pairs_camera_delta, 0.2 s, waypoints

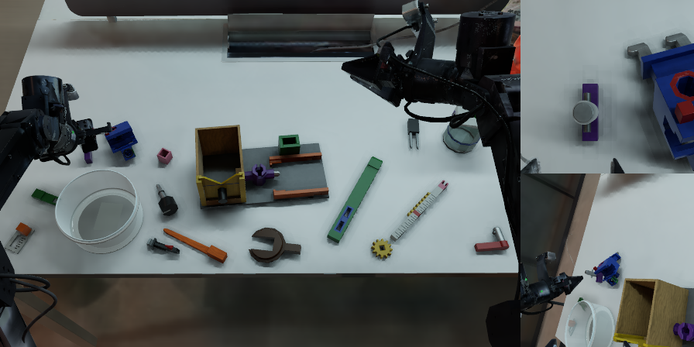R 140 -151 694, -78 -23 58, 53 22 82, 30. L -369 -60 924, -13 2 99, 96 -23 14, 32. Camera 852, 0 -51 -86

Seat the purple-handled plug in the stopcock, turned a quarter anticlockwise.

R: position x=+0 y=+0 z=+1 rotation rx=+0.3 ry=+0.7 rz=-0.4 grip=+1 | L: position x=-2 y=+0 z=+27 rotation rx=+0.3 ry=+0.2 rz=+0.0 grip=+1
